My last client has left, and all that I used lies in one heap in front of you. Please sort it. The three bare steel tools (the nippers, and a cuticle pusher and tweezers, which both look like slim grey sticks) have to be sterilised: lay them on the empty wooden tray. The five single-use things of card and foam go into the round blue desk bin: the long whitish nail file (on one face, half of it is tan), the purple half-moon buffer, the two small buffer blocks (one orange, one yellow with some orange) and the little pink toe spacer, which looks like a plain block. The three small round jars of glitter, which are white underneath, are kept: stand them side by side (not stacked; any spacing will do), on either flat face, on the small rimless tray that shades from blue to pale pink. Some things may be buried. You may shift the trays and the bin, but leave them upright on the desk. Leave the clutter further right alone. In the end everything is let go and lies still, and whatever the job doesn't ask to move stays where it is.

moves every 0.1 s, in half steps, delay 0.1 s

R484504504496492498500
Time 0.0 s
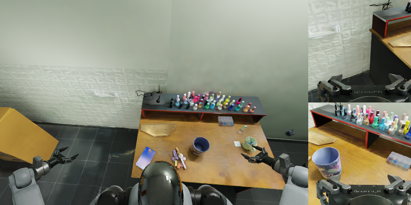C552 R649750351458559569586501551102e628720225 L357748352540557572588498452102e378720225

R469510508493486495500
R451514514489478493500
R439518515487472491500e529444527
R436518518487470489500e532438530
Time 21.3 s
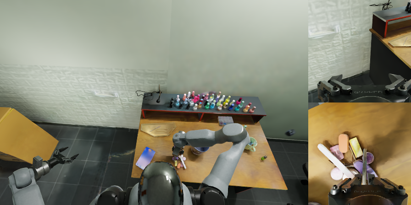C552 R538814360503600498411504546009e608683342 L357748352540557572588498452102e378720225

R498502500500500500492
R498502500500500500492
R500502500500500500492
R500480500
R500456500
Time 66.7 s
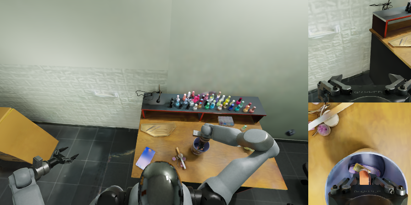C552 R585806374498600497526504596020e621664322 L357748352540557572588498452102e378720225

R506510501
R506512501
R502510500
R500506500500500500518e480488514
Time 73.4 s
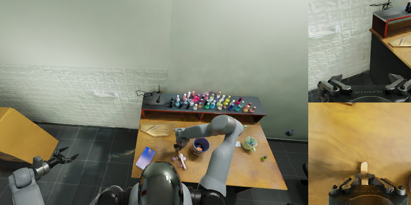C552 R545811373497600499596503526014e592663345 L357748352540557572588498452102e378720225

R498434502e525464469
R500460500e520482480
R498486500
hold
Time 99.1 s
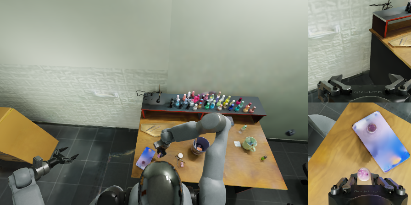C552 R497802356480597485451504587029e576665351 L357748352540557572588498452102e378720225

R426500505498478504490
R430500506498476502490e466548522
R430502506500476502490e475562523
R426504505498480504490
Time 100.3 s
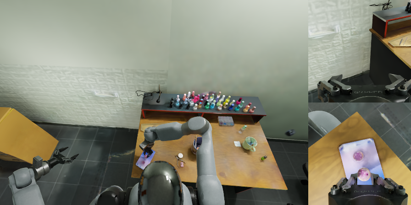C552 R474810356483596478429503570029e565689359 L357748352540557572588498452102e378720225

R498514500
R498512502
R500512502e512538501
R500514502e514544500
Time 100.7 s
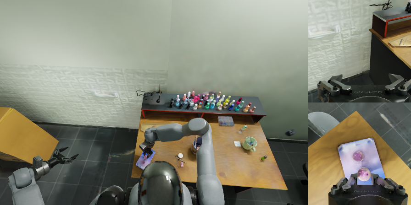C552 R473812356483596479428503570029e566694359 L357748352540557572588498452102e378720225

R498512498
R500508502
R500504502500500500515
R500502502500500500515e506514499
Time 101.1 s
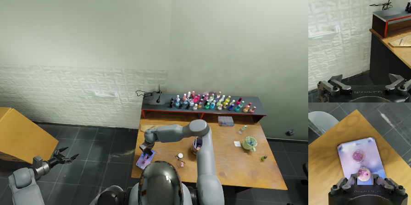C552 R473814356483596478429503570030e568699359 L357748352540557572588498452102e378720225

R500500502500500500513e506514499
R500500502498502500505
R502500504
hold
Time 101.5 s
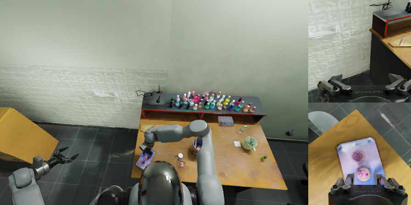C552 R473814356483596478429503570043e568700359 L357748352540557572588498452102e378720225

hold
hold
hold
hold
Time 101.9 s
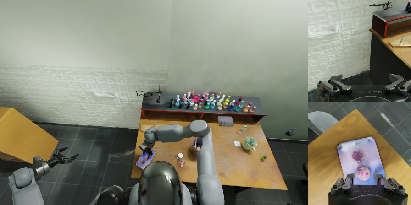C552 R473814356483596477429504570043e569699359 L357748352540557572588498452102e378720225

hold
R502472500
R504446500
R525442505502500500500
R547458507504502500500e559486489
R565480506504504498510e573502485
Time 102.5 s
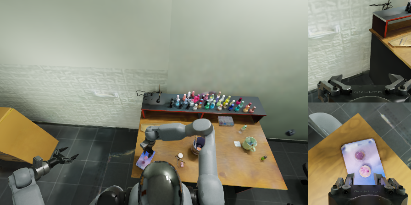C552 R479804357484596479429503571043e575695358 L357748352540557572588498452102e378720225

R564492498500504500510
R566498498500504498507
R571500502502504498500
R569498504502504498500
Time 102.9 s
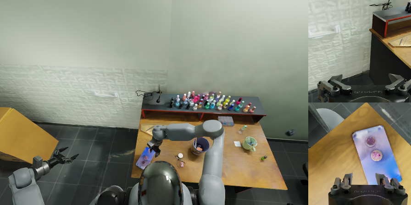C552 R490804358484597480432504573052e586695355 L357748352540557572588498452102e378720225

R571500504502504498500
R569498504502504498500
R569500504502504498500e561498469
R569498504502504498500e561502467
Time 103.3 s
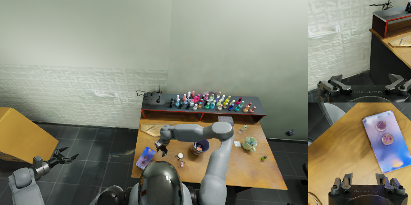C552 R506804359485597482434504575052e599692349 L357748352540557572588498452102e378720225

R567498502502506500500
R567500502
R569500504502504498500
R571498504502506496500
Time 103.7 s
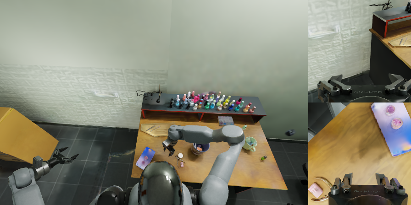C552 R518804360485598484437503577052e609692343 L357748352540557572588498452102e378720225

R569498502
R569498504502504498500e551508456
R569500504e549512454
R536500500
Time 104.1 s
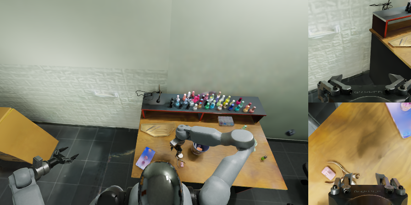C552 R534804362487598486439503579052e619692334 L357748352540557572588498452102e378720225

R532502500500504500500
R536504502
R541506503502504498500
R526504501
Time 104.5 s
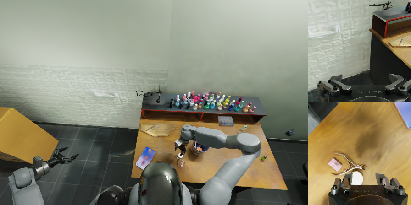C552 R541805362487598486441503581052e624692329 L357748352540557572588498452102e378720225

R520504500
R518504502
R518504502
R515504504e509510489
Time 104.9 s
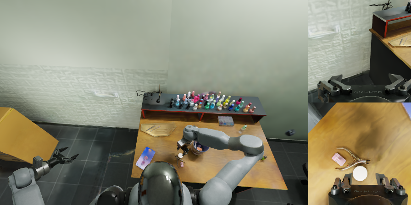C552 R545805362487598486441503581052e626693327 L357748352540557572588498452102e378720225

R512502503e509510491
R510504501500502500500
R510504501
R510504501
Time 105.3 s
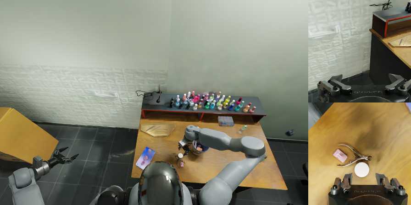C552 R547806362487598487442503581052e627694325 L357748352540557572588498452102e378720225

R508502501
R504502500
hold
hold
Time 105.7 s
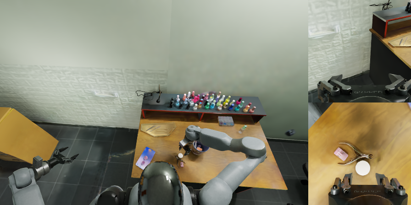C552 R548806362487598487442503581052e627694325 L357748352540557572588498452102e378720225

hold
R495516495
R489532489
R488544485
R489546489
R493538493
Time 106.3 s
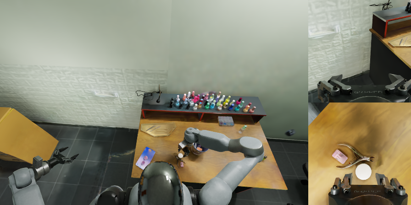C552 R546814361487598487442503581052e626697326 L357748352540557572588498452102e378720225

R495528495e496524504
R498514498500500500460e500516500
R498504498500502500460
R500500502500502500460
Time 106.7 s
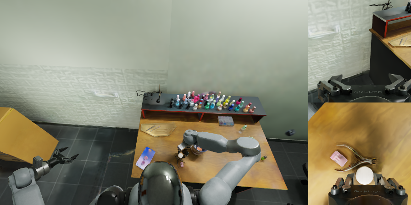C552 R546817360487598487442503581040e626700327 L357748352540557572588498452102e378720225

R498500502500500500462
R498498502500500500462
R498498500500500500462
R498484500
R498468500
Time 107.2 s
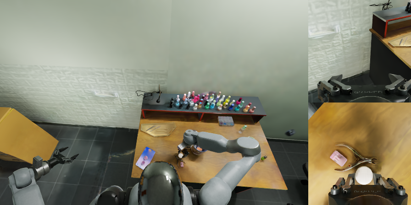C552 R546817360488598486442504582039e626699327 L357748352540557572588498452102e378720225

R498446502
R500436502
R498442504
R498454502e512498484
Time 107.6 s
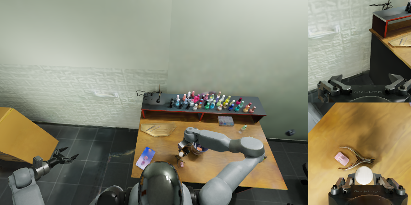C552 R546806360488598487442504582039e627696325 L357748352540557572588498452102e378720225

R498474500e509506489
R498492500
hold
hold
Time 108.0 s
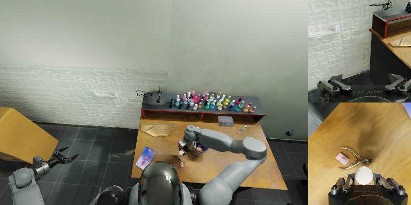C552 R546803360487598487442503582039e628696324 L357748352540557572588498452102e378720225

hold
R476500501
R452500504500496500490
R432500506500492500490
R428500508500494500490
R427500511500494500490e455522548
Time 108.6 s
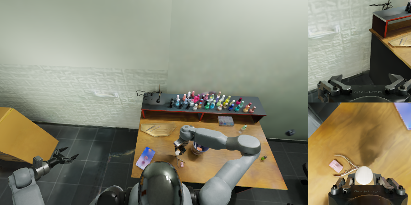C552 R535803361488598486440504580039e622697332 L357748352540557572588498452102e378720225

R429500510500494500490e453526546
R427502509500494502490
R427500509
R427500509500494500490
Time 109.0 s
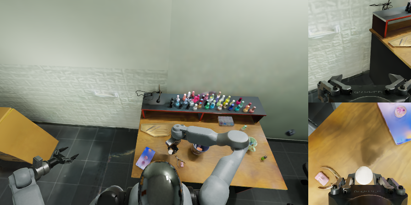C552 R521803363488598486437504578039e612700341 L357748352540557572588498452102e378720225

R427500509500494500490
R428500508500494500490
R428502508
R428502508500494500490
